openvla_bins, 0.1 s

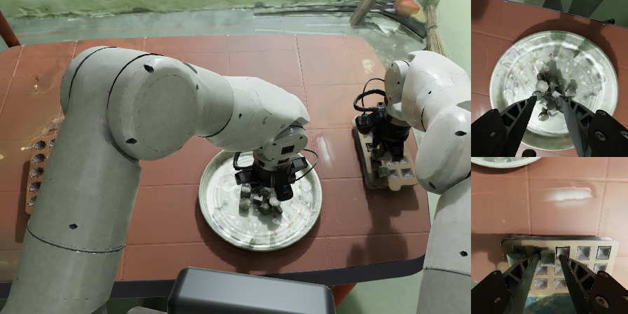R 343 -12 943, 0 52 85, -4 -85 52, 37. L 74 71 875, 0 52 86, -96 23 -13, 39. Camera 856, 0 -52 -85

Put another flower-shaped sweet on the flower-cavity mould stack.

127 127 128 128 128 128 125 132 132 130 128 138 145 124
